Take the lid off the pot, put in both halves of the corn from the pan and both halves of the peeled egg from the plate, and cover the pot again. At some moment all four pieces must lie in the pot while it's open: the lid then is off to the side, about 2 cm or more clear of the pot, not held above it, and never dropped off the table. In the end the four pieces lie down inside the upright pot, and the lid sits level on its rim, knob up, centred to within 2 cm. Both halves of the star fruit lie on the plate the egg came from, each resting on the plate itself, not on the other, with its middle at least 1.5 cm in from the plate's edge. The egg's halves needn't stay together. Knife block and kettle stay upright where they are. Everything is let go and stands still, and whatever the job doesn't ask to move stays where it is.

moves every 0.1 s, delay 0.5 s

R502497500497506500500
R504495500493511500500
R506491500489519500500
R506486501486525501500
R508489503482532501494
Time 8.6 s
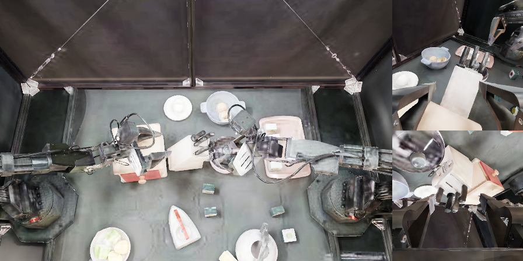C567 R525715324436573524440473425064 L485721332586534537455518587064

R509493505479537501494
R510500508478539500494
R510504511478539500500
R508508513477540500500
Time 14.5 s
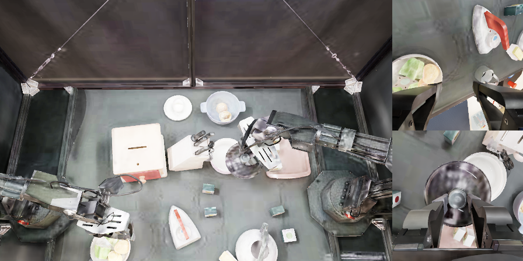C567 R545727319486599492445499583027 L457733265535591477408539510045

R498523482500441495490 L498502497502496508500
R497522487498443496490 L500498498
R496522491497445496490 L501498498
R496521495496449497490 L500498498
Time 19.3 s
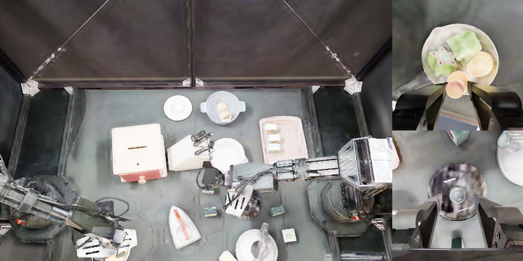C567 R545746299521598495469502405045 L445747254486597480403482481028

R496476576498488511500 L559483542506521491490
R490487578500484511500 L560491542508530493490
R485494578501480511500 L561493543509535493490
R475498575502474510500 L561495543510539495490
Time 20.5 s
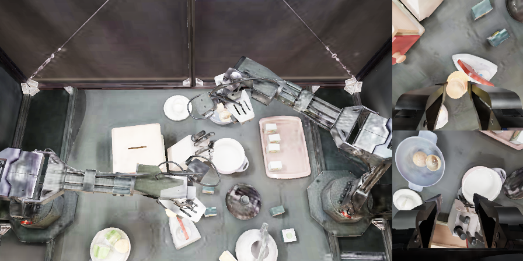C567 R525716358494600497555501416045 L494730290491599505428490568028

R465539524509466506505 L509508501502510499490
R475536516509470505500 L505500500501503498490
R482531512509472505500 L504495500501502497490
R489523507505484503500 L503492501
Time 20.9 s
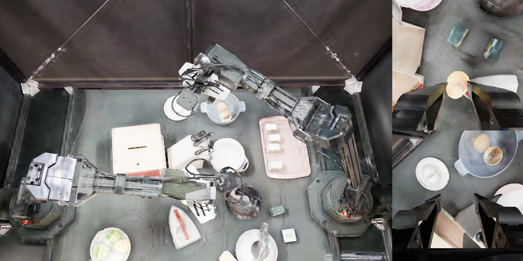C567 R506722372487599501587511452045 L501741297489598516466481592027

R494519503502494501500 L502492500
R498510501 L501492499
L501492499
R500498498 L500492499
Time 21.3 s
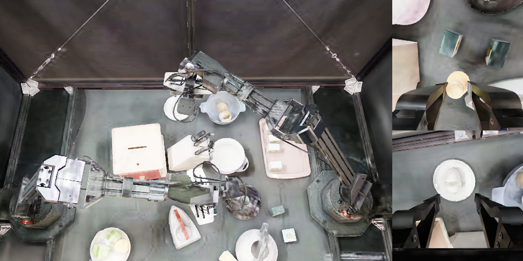C567 R493739379480598505598520501049 L503747299490598520479478595027

R501497498 L500492499
R501497498 L501491499
R501497499 L501491499
R501496499 L501491498
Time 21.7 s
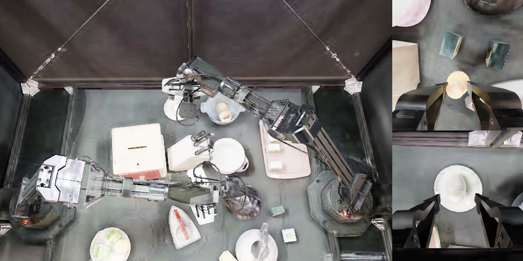C567 R492744380479598506598521507049 L503747299491598520479478595027

R501496499 L501491499
R501497499 L501491499
R501496499 L501492499
R501496499 L501492499
R500496498 L501492498
R501496499 L501493500
R501496499 L501495499
R500496498 L501497500
R501496499 L500497500
R501495499 L500497500
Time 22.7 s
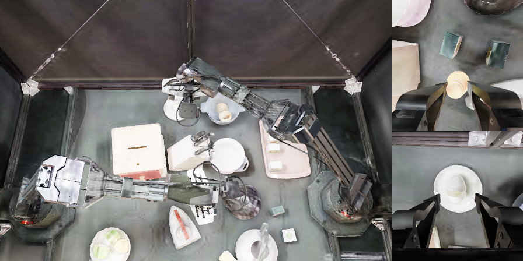C567 R492745380479598506598521507049 L503747299491597521479478595027

R501496499 L501497500
R501496499 L501498500
R501496498 L501498500
R501497499 L501497500
R501496499 L501498500
R501496499 L501498500
R500495500 L501498500
R500494500 L501498500
R500494500
R500494500
R500494500
R500502499
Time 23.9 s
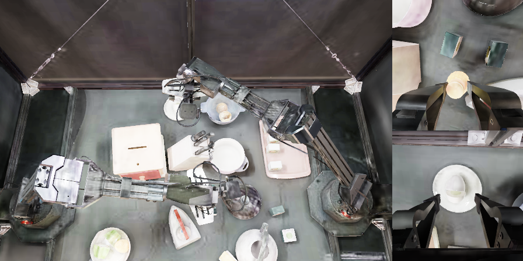C567 R492745380479598505598520507049 L503746299492597521479478595027

R500511498499501500500
R499518498
R498523499
R497524499 L497506500500499501490
R497521500 L495515500
R497516500 L494522500
R496511500500500501500 L495525501
R497504500 L497523500
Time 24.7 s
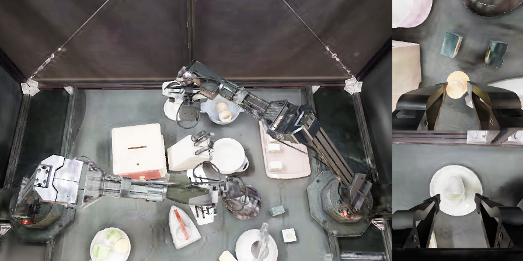C567 R491751380480598505598520507049 L503745299492597521479478595027

R498505499 L498521500
R500504498499500500460 L497519501500499503516
R501504498499500500460 L495517501500499503516
R500502498499500500464 L495515501500499503514
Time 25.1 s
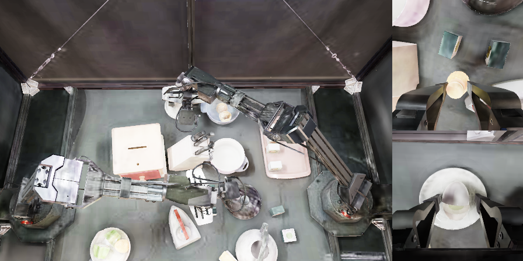C567 R491757380479598505598520506049 L503748299493598521480478595027

R501502498499500500468 L495514501500499503500
R501503498499500500468 L495513500500499503500
R501502498499501500468 L495513501500499503500
R501502498 L495513501500499503500
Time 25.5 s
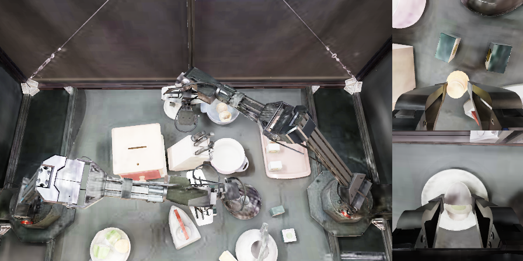C567 R490758381478597506597521507033 L504751299494598521479479595039

R498492500500500501490 L498504499500499502500
R495481503502500503490 L501495497500499500500
R496464502502500503490 L500477494
R498448501501501503490 L500460491
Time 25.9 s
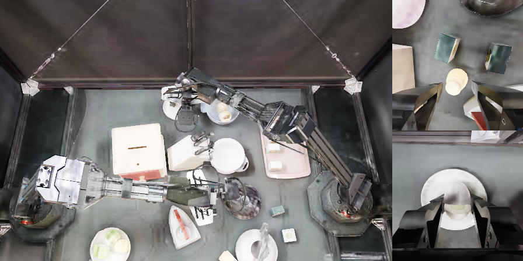C567 R489758381478597506597522507033 L504751298494598520479479596042

R504428497503496501490 L483448485499504498500
R509415494505492499490 L468444480499508497500
R520418487507488498490 L449457473498512496500
R530427480507487497490 L438473469498514496500
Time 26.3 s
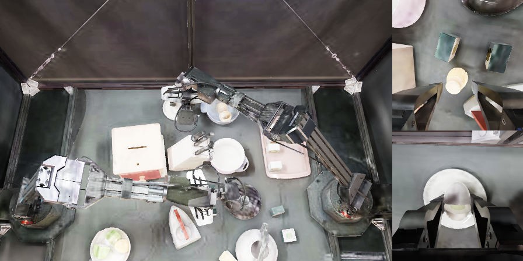C567 R489756381478597506597522507033 L504749298494598521479478595042

R539443475507486496490 L432488467498517496500
R545458472507486495490 L430497467499518496500
R547469470507485495490 L430503467498520495500
R548475468507485495490 L431506468498522495500
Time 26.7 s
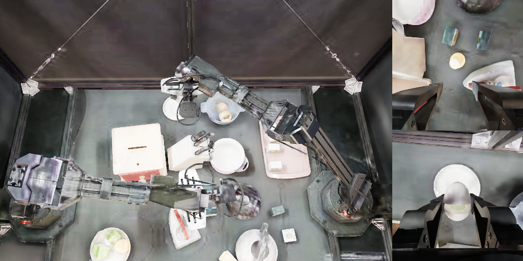C567 R492739379481598506597518514033 L497731293499598520484480597042

R549482462508482494490 L435514469498524494500
R551487458508480493490 L437523469498525495500
R548495450508476492490 L451537474499522496500
R546501446508474491490 L464547480499519497500
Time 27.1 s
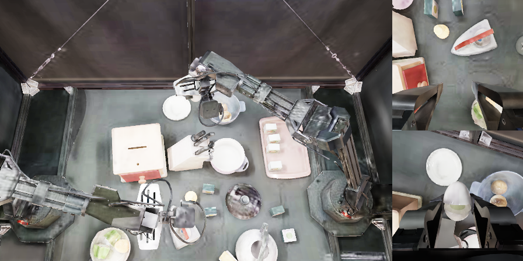C567 R508722370486598511593509535033 L471723279513598516505483598042

R538513444507472491490 L480550489500513497500
R531523445507471491490 L489549495500508498500
R518534457507472491490 L494540498501504500500
R508541469507474491490 L495534500502502503500
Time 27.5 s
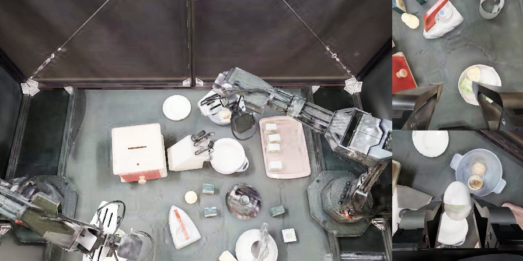C567 R523718357490598516584499555033 L452725269526596508529485594042

R501541483506479491490 L495525502502500504500
R496537490505481492490 L495519502502499504500
R497532495503489493490 L496515503503499504500
R498526496501495496490 L495515503503499504500
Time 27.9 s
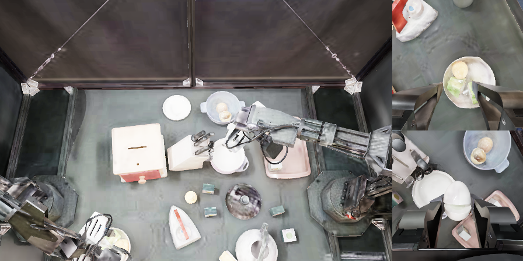C567 R536723338493597523559486580033 L446737264535594500543484589042

R501516499501499497490 L495514504503499504500
R503510499 L495514503503499505500
R504506500 L495514503503499505500
R503505500 L495514504503500505500
